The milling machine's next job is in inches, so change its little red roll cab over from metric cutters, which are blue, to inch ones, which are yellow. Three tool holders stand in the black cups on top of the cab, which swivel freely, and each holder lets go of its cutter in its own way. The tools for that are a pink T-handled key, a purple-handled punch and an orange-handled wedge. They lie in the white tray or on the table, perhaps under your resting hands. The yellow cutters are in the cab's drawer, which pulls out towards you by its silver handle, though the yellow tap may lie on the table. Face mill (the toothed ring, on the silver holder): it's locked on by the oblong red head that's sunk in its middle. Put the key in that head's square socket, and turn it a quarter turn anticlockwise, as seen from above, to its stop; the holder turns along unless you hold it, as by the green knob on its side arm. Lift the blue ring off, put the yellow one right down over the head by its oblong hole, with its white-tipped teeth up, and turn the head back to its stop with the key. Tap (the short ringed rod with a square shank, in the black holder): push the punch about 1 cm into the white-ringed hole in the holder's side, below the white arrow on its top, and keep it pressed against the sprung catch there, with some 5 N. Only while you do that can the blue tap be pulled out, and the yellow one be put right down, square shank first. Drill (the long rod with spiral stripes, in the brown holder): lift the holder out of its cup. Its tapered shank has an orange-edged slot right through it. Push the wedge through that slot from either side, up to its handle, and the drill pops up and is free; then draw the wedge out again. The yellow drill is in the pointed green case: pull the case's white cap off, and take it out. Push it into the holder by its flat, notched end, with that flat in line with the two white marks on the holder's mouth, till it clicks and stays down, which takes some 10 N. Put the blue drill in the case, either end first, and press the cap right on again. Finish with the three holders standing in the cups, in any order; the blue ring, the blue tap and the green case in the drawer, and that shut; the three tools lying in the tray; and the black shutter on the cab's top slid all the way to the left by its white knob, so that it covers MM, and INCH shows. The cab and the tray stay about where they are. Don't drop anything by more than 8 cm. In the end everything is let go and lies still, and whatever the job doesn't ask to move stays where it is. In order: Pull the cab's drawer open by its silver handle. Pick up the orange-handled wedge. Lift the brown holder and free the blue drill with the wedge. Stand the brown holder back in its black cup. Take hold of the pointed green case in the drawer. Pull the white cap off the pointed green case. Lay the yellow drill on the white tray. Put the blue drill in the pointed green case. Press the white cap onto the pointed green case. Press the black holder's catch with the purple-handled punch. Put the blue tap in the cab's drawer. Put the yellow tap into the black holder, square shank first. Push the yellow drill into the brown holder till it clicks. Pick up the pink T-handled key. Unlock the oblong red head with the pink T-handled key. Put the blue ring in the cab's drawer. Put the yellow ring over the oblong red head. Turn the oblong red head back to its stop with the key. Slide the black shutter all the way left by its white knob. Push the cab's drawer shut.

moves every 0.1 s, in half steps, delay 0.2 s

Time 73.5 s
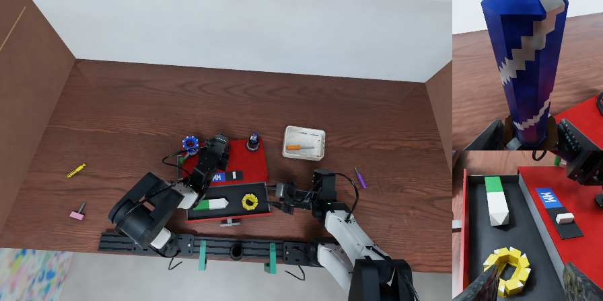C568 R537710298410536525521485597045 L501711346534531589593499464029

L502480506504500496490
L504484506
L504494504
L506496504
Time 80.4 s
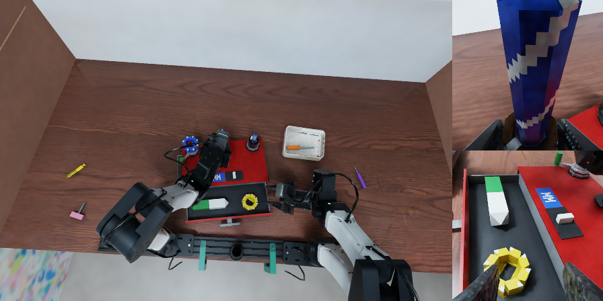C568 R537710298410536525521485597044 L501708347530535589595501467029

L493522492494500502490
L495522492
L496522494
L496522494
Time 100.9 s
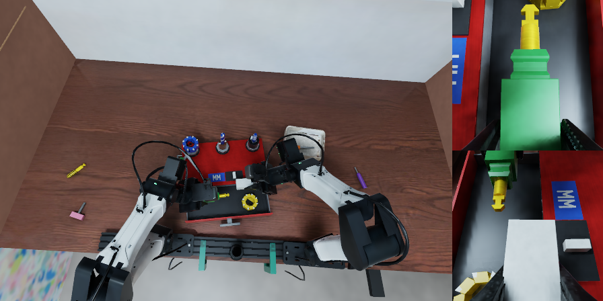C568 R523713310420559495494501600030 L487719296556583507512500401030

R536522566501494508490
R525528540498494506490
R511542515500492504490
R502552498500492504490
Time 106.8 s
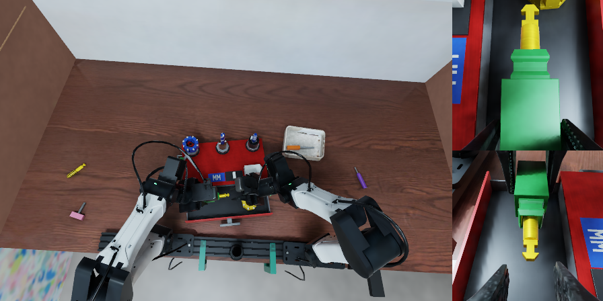C568 R509716298413548493489494599031 L487719296556583507512500401030

R466508498492504497500
R478508503494506496500
R485502509496508498500
R491498511498506498500
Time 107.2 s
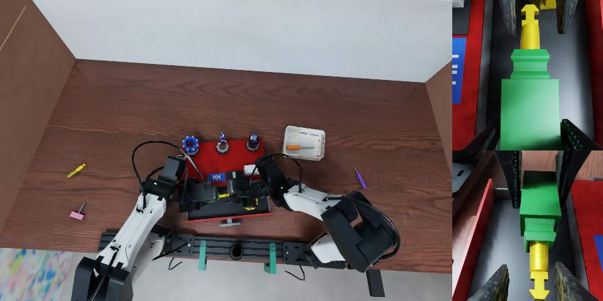C568 R503718296413548491488496599031 L487719296556583507512500401030

R494500506
R496500506
R496500506
R496498506
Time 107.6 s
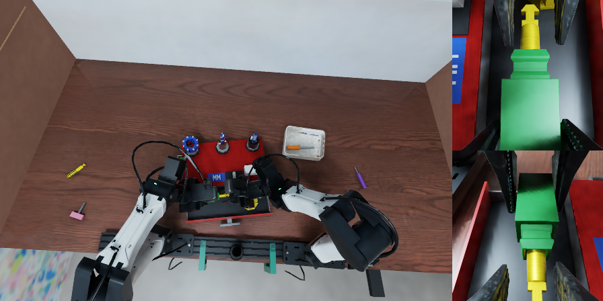C568 R502718297413549493490497599031 L487719296556583507512500401030

R496498506
R496496506502500500469
R496496506502500502469
R496496504502500502489
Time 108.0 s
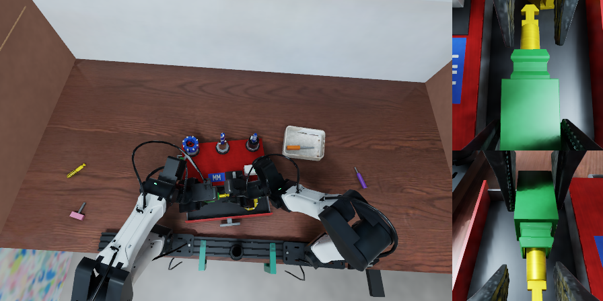C568 R502718297413549493491497600012 L487719296556583506512500401030

R498496502500500502490
R498496502500500502490
R502494498
R506494494500496504490
R522490495502496504490
R536488492502496506490
R552482501505498508490
R561478506509498509490
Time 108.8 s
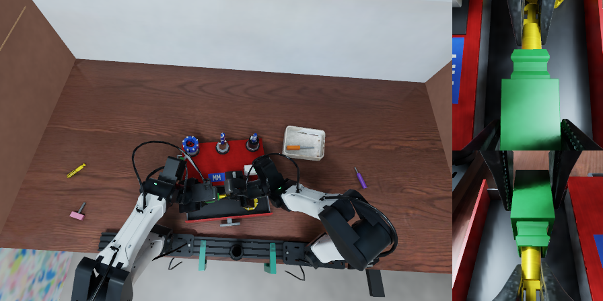C568 R504718297413550493491499600012 L487720295556583506512499401030

R567476512513498509490
R567472514517496511490
R565472514519494511490
R561472512521494511490
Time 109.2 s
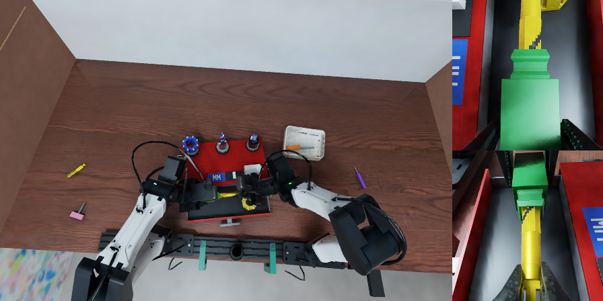C568 R514717299413549493494503600012 L487719296556582507512501401030

R547474511523492513490
R537478508521490513490
R541472509521496513490
R547470513521504511490
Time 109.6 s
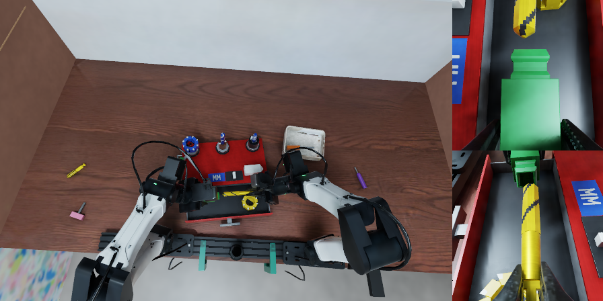C568 R524717300413549494494502600012 L487719296556582507512500401030

R563472514519512509490
R573470515517518509490
R577470519517522509490
R577478517518522505490
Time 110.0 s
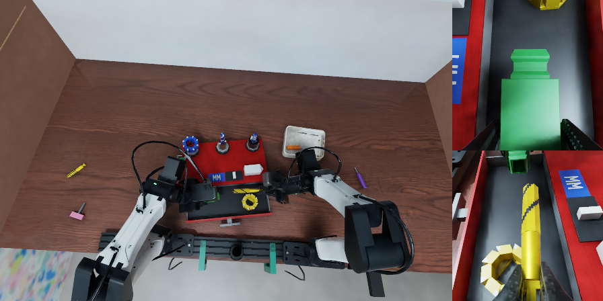C568 R535715302413549502504502600012 L487719296556582507512500401030

R579486515516522503490 L500500502
R581492513516522499490 L498500502
R563496512516514499490
R563504514514514499490 L501498508502502498490
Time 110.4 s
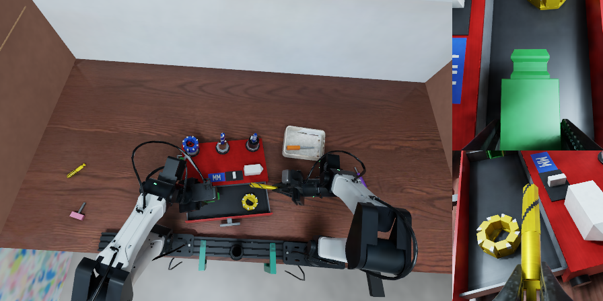C568 R549714304414549517521503598012 L487719296556583507512500401030

R569510516512518501490 L503494514504502494490
R577510519512522501490 L505492518505504492490
R576516523512524501490 L516484527505506482490
R574524527510526501490 L526476532506506472490
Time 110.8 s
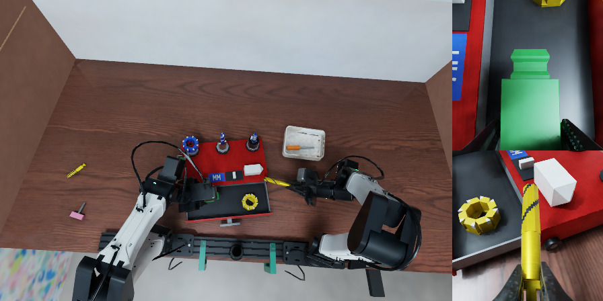C568 R561715307417547529533502594012 L486720296556583506513499401030

R568526528508526503490 L532468536508508467490
R562534528506526504490 L539462538507508461490
R558542528502528506490 L543460541507508457490
R545536521501524508490 L538462534505508462490
